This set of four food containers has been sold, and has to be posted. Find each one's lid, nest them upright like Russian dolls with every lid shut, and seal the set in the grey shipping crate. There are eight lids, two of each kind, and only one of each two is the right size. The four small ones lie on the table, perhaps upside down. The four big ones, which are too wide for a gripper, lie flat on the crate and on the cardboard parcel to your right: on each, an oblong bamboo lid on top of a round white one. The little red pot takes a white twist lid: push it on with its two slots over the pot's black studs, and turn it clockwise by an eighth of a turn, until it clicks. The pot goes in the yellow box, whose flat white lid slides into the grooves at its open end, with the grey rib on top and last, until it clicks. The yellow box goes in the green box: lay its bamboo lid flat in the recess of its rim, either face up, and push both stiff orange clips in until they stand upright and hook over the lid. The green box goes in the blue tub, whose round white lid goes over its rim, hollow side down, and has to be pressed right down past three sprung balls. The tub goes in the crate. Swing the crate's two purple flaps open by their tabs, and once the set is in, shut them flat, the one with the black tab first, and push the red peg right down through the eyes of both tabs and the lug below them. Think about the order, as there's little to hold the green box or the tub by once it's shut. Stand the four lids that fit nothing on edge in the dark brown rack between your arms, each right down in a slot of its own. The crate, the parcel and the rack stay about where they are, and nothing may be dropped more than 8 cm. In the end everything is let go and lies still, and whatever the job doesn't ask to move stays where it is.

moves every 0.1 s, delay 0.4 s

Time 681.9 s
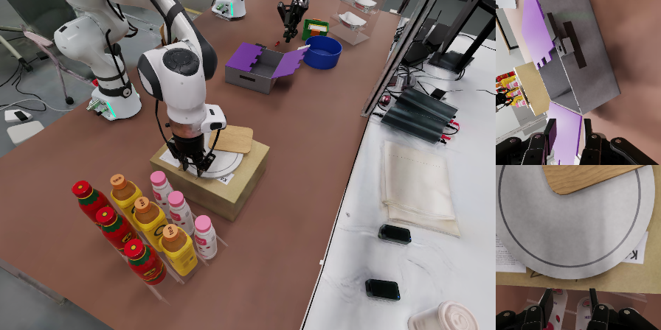C554 R466665361497600500590503457045e401552451 L556678581467546418545584529031e525553686

R504482508500501497500 L466502513505493508500
R504482508500501497500 L465503513505492508500
R504484508500501497500 L467502512504492508500
R504488507 L466503512504492508500
R502495506 L469503511504493507500
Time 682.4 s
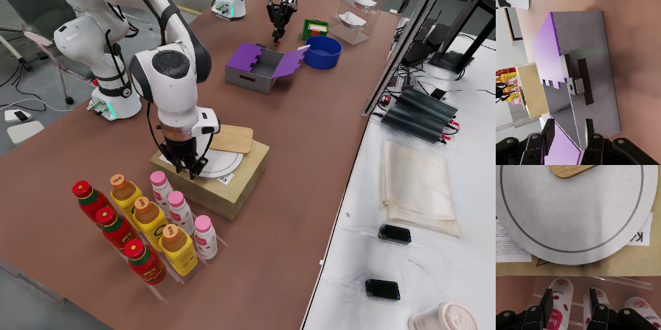C554 R463664359497600500589503454045e400552451 L543681585466546418533588535035e521551687

R501501504 L479500508503495504500
R500505501 L486501501502496502500
R500505499 L490503496502496501500
R501503497 L491505493502496501500
R502502497 L491507493502496501500
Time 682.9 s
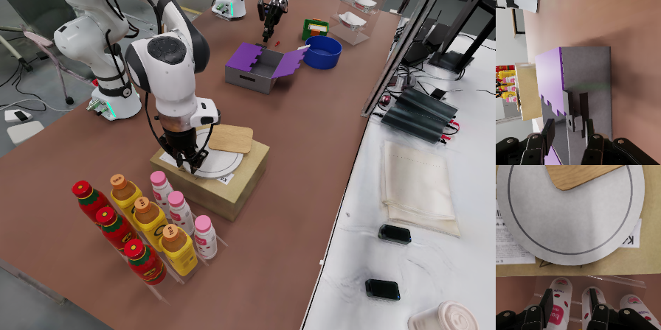C554 R464659361500600500589500454045e398550453 L531684590466546418521589541035e517549687

R503501497 L492510494502497501500
R504501497 L493512494502497500500
R504501497 L494514494502497500500
R503501498 L494515493502497500500
R502502498 L496514494502498499500
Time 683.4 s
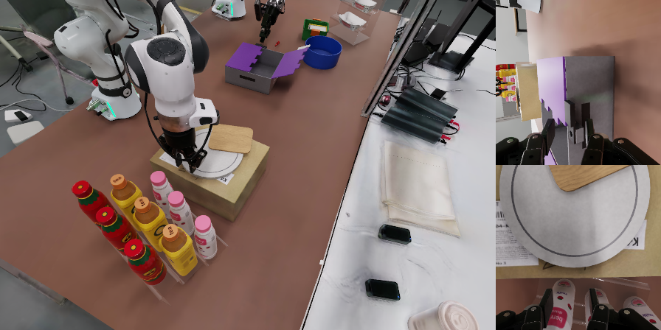C554 R463660361499600500589501453045e397550453 L528684589467545417518589541035e516549687

R501502498 L498512494
R501502498 L500510494502498498500
R501501498 L501509494501498498500
L501508494501498498500
L500507494
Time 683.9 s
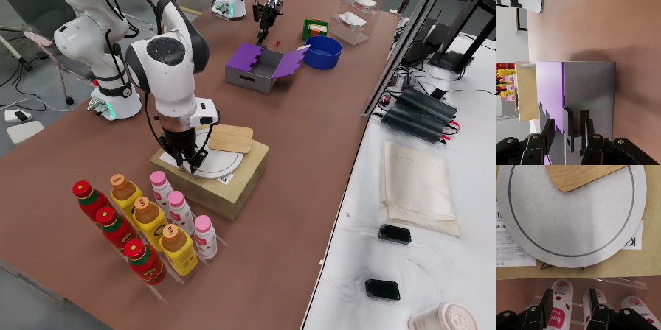C554 R464660361500600500588500453045e397550453 L526685588467545417516589542035e516549686

R501498499 L501506496
R501498499 L501503498
L502501499
hold
hold
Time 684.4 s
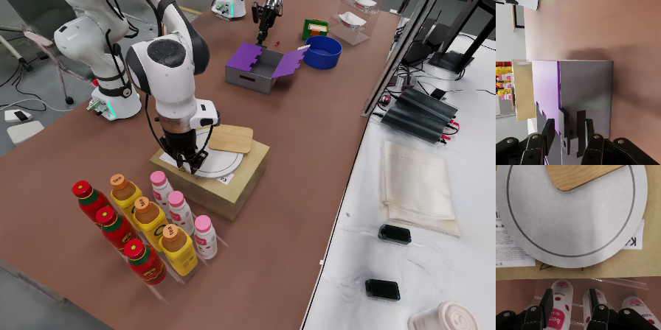C554 R464660361500600500588500453045e398550453 L525687587468547417517589543035e517550685

L500499501
L500499502
L500499502
L500499502
L500499502
L500499502
L500499502
R499511500 L499499497
R499522500 L498499493
R499531499501499500500 L496499489
R499536498 L495499485
R498533498 L494500482
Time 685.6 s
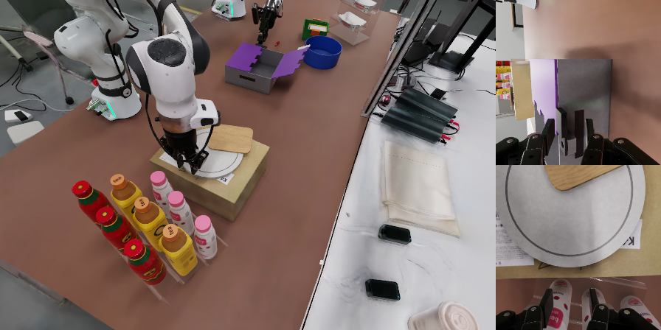C554 R465660361500600500588500453045e399551452 L526688586469547417517588544035e518551684

R497527499 L494501481
R497519500 L494502481
R497514501 L495503481
R497509501 L497504486
R497505502 L498504489
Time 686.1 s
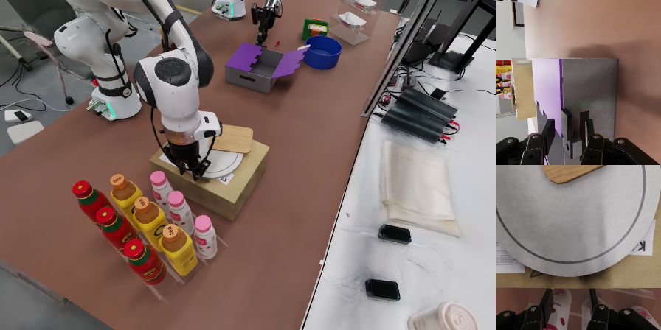C554 R465670361499600502589502454045e402553450 L525687583469546417517589543035e518551683

R499503504 L499501493500502497500
R500502506 L499498494498504493500
R501502509 L498495495497506490500
R502502511 L498492496496507488500
R503502513 L498488497495509485500
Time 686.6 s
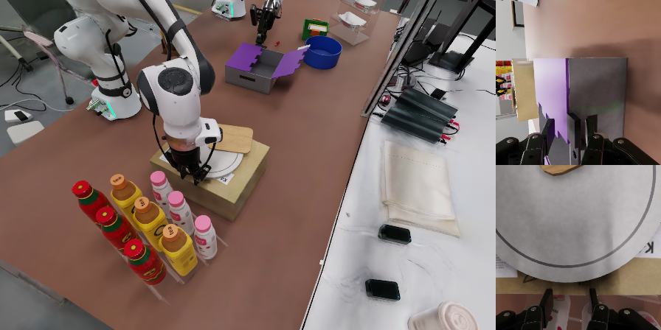C554 R465674360498600502589502454045e404554449 L524687580469547417518588543035e518551682

R504501514 L498484498494510483500
R505501518 L496479499493511480500
R507500522 L495475500492513478500
R508499526 L492472502492514477500
R508498529498503498500 L490471503491515477500
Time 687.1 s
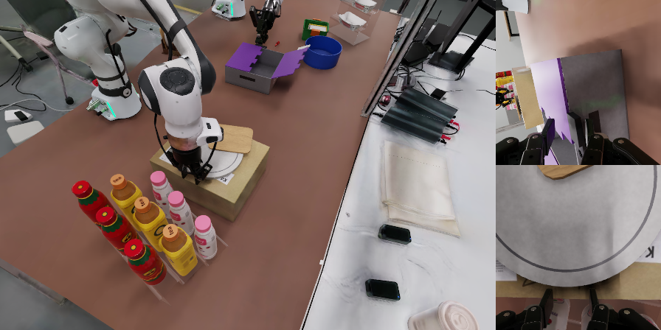C554 R466675361498600502589502455045e405554449 L524686579469547417533587537035e517551682

R508497531499503498500 L488471505491516477500
R507497532498503499500 L486471506491517478500
R506497530498502499500 L484472507491518479495
R504497528498502499500 L483472508491519479495
R500497521498502499500 L480472508491519480493
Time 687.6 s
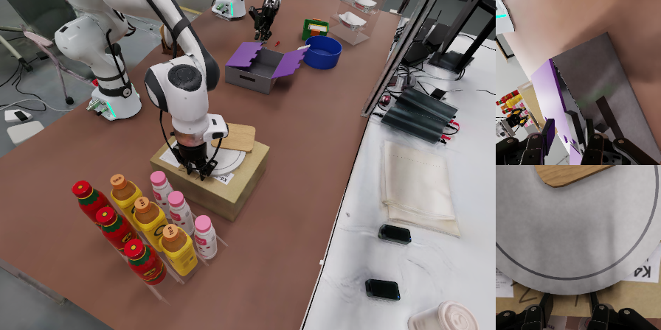C554 R469675366498600502590502456045e405554450 L524681579470547417560577522035e513549685

R497497515498502499500 L477472509490520480500
R495497510497503499500 L475474510490520480495
R494497508497503499500 L473475511490521480500
R494497508497502499500 L471477512490521481495
R494497508497502500500 L469479513490521481500
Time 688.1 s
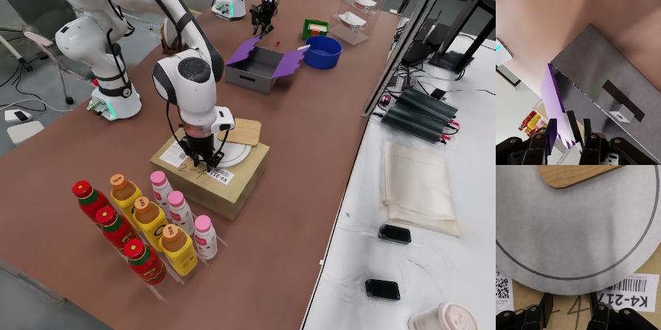C554 R474675374499600503590502456045e404553453 L521675581468548418584555499028e505545689

R494498508 L468482513490521481500
R494498507 L467484514490521481500
R496499504 L466487513490521481500
R497500500 L466489513490521481500
R498501497 L466492513489521481506
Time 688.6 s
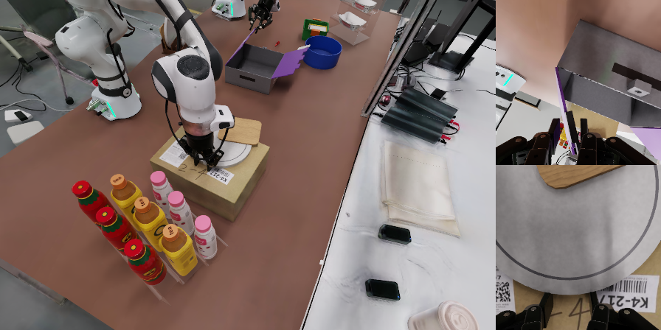C554 R473675374500600501589501455045e403552453 L516670583463547420592532477023e499544693

R499501496 L467494512489520482506
R500502496 L468496512489520482508
R500502496 L469498512489520482500
R501502497 L470500511489520482505
R501501497 L471501511488520482500
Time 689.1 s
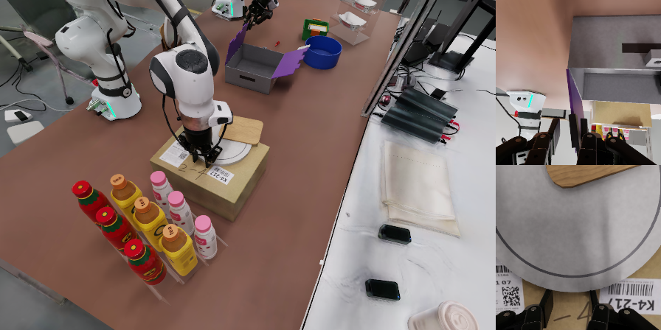C554 R472674377500600500589500454045e401551455 L507668585457547423589504454026e494543696

R502501498 L473502510488520482500
R502501498 L474504509488520482500
R502501498 L476505508488520482500
R502501498 L477507508488520483500
R502501498 L478509507487520483500
